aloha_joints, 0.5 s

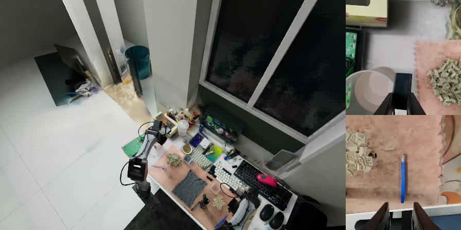R joints -2 109 88 -80 -1 3, 307 -239 106, -19 3 -98, -9 -100 -1, 24. L joints 32 92 76 -53 10 26, 331 399 156, 40 4 -92, 7 -100 -1, 15. Camera -39 -81 1301, 41 42 -81, 71 -70 0
[0.553, 1.610, 1.330, -0.919, 0.176, 0.450, 0.15, -0.042, 1.899, 1.528, -1.397, -0.026, 0.044, 0.24]

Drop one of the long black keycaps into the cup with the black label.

[0.696, 1.672, 1.324, -0.913, 0.173, 0.497, 0.00, -0.042, 1.899, 1.528, -1.397, -0.026, 0.044, 0.25]
